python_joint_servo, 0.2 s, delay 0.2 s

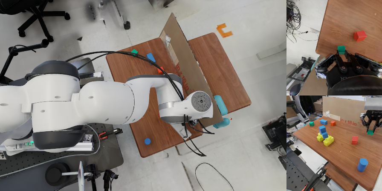R joints -17 49 4 -90 -3 140 -35, 685 -160 58, 2 0 -100, -41 91 -1, 28. Camera 447 -238 1029, 8 24 -97, 95 -31 0
arm.servo_j([-0.291, 0.852, 0.072, -1.562, -0.053, 2.452, -0.618])
arm.gripper.move(0.028)

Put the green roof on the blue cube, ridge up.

arm.servo_j([-0.153, 0.461, 0.039, -2.027, -0.005, 2.510, -0.184])
arm.gripper.move(0.000)
